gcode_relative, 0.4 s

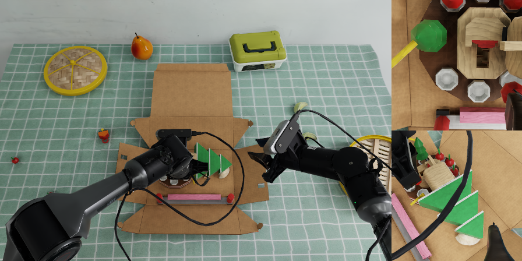R 301 -154 196, 46 64 -62, 81 -59 -1, 35. L 283 34 91, 19 -3 -98, -1 -100 3, 3. Camera 0 -3 851, 47 0 -88, 0 -100 0

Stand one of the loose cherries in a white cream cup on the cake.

T1 G91 G1 X0.0 Y0.0 Z0.0 A0.0 B0.0 C0.0 S35.0
T2 G91 G1 X2.9 Y-7.8 Z-6.3 A0.9 B0.0 C-0.3 S0.0
